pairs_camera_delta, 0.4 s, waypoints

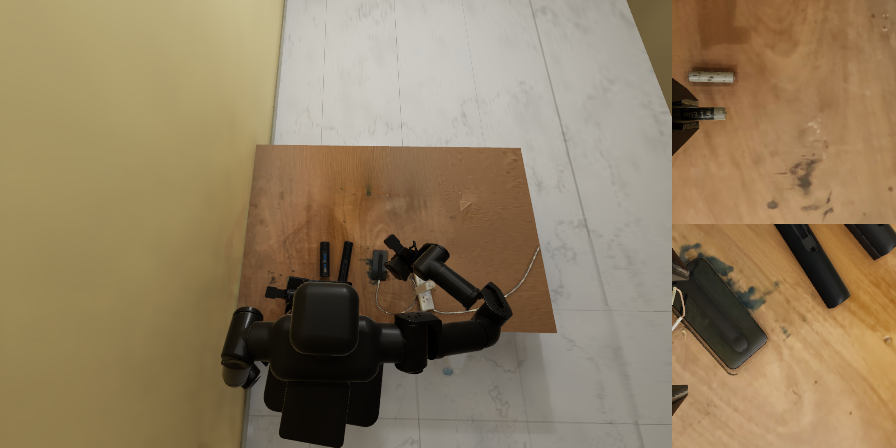R 261 159 1356, -23 6 97, 71 -67 21, 71. L -213 345 1400, -28 24 93, 13 -95 29, 9. Camera 1509, -1 -30 -95

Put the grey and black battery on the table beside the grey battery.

R: position x=-1 y=+0 z=-1 grip=+1 | L: position x=-2 y=+13 z=+29 rotation rx=-0.2 ry=-0.2 rz=-1.0 grip=-9
